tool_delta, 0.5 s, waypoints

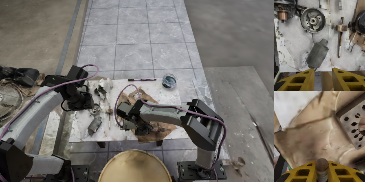R 24 795 318, 14 98 15, 5 -16 99, 12. L -243 665 374, 8 97 21, 99 -10 9, 21. Camera 846, -2 82 57, 100 2 0

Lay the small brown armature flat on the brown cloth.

R506499522499500496488 L500500500500500500499
